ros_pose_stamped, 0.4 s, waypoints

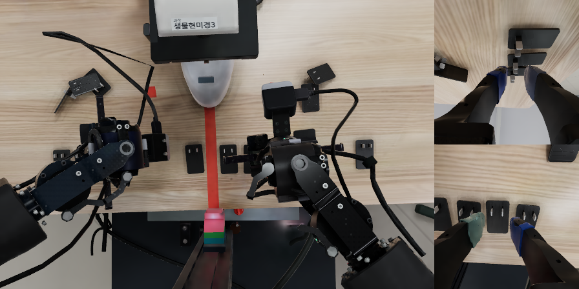R 187 -103 50, 19 0 -98, 9 -100 2, 27. L 182 193 42, 1 44 -90, -100 -6 -4, 18. Camera 154 -29 714, 6 3 -100, -2 -100 -3
right_pose: {position: {x: 0.1873, y: -0.1030, z: 0.0498}, orientation: {x: 0.994, y: 0.047, z: 0.094, w: 0.006}}
right_gripper: {position: 0.0266}
left_pose: {position: {x: 0.1815, y: 0.1926, z: 0.0422}, orientation: {x: -0.711, y: 0.666, z: 0.150, w: 0.167}}
left_gripper: {position: 0.0180}

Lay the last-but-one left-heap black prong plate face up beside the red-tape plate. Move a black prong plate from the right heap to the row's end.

right_pose: {position: {x: 0.2319, y: -0.1466, z: 0.0700}, orientation: {x: 0.979, y: 0.043, z: 0.200, w: 0.008}}
right_gripper: {position: 0.0426}
left_pose: {position: {x: 0.2189, y: 0.2154, z: 0.0715}, orientation: {x: -0.843, y: 0.471, z: -0.057, w: 0.253}}
left_gripper: {position: 0.0187}
